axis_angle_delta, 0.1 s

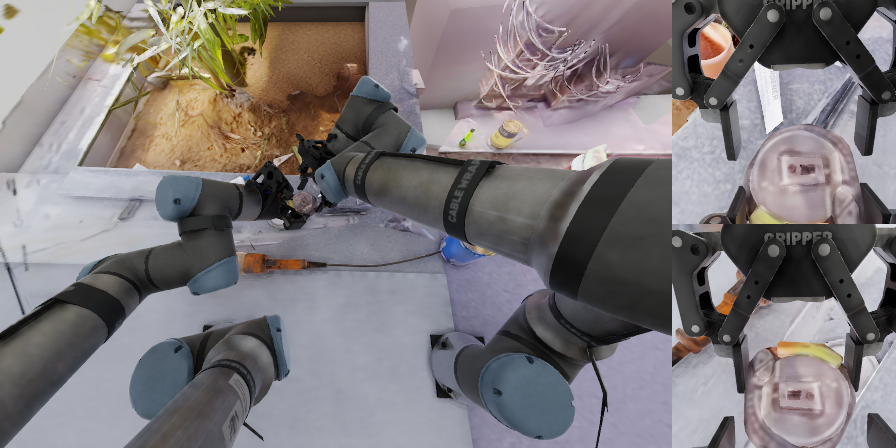R 404 102 105, -41 50 -76, 78 63 -1, 87. L 384 125 104, 36 -45 -81, -79 -62 -1, 74. Camera 116 4 648, 37 3 -93, 3 -100 -2

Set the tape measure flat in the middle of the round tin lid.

right position: 1.0 -1.2 1.8; rotation: 0.12 -0.97 -0.22 0.3; gripper: 8.8
left position: -0.1 1.7 -0.1; rotation: 0.02 -0.01 1.00 0.5; gripper: 3.4
